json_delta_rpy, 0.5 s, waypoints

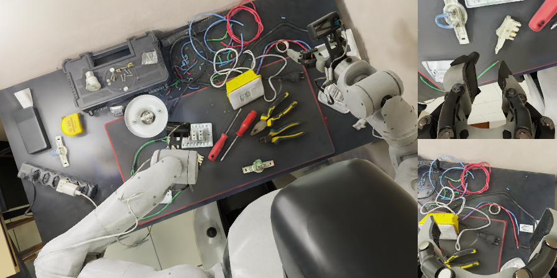R 458 -237 256, 81 14 -57, 16 -99 0, 121. L 259 188 102, 0 -1 -100, -38 -93 1, 23. Camera 250 111 1110, 6 -2 -100, -34 -94 0

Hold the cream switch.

{"left": {"position": {"x": -16.4, "y": -15.5, "z": -45.2}, "rotation": {"roll": 0.4, "pitch": -0.1, "yaw": 0.1}}}
